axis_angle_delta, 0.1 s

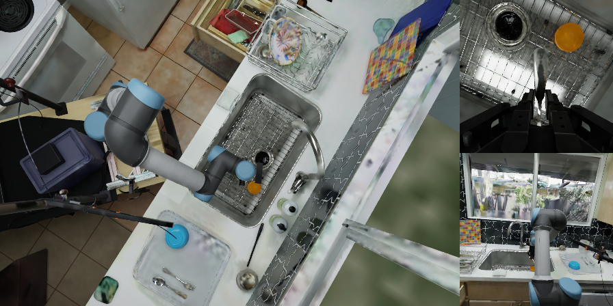R 544 -345 261, 1 0 -100, -37 -93 0, 14. Camera 474 -352 1576, 3 9 -100, 96 -26 0

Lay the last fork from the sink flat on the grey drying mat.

position: -3.2 -2.4 6.5; rotation: 0.05 0.16 -0.99 2.1; gripper: 0.0
